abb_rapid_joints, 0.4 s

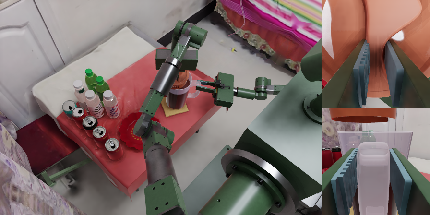R joints 91 -55 -126 -94 18 -21 11, 401 -201 176, 80 59 9, 59 -81 0, 27. L joints -139 -119 151 -66 -30 106 -26, 468 -105 265, 7 -7 -99, -72 -69 0, 14. Camera 40 404 1115, 36 -37 -86, -71 -71 0
T_ROB_R: MoveAbsJ [91.1,-55.4,-125.5,-93.8,18.0,-20.7,11.2], vmax, fine, tool0;
T_ROB_R: g_MoveTo 26.8;
T_ROB_L: MoveAbsJ [-139.2,-119.1,151.5,-65.7,-30.3,105.5,-26.5], vmax, fine, tool0;
T_ROB_L: g_MoveTo 14.5;

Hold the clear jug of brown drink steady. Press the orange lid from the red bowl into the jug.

T_ROB_R: g_MoveTo 0.0;
T_ROB_L: MoveAbsJ [-140.0,-119.5,153.0,-63.8,-31.4,103.6,-27.0], vmax, fine, tool0;
T_ROB_L: g_MoveTo 0.0;
